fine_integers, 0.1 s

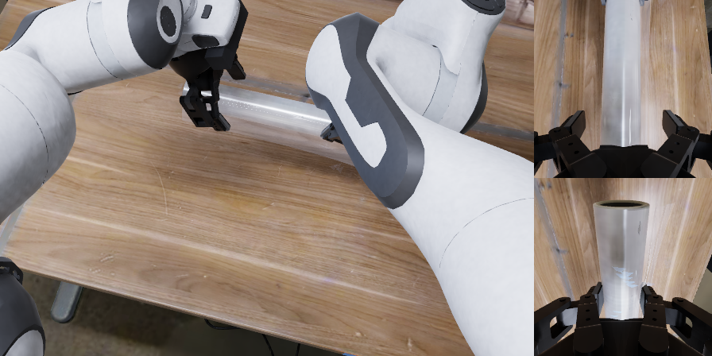R 572 -14 257, 0 34 -94, -100 2 1, 38. L 571 144 249, -1 -39 -92, -100 -1 1, 85. Camera 115 -26 1042, 40 10 -91, 24 -97 0
57243,-1353,25741,-20176,20518,3571,3770,57125,14355,24927,20057,-19843,4019,8494

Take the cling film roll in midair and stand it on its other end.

57033,-1137,26109,-20249,20381,3646,4,57231,14263,24838,20022,-19841,4076,8493
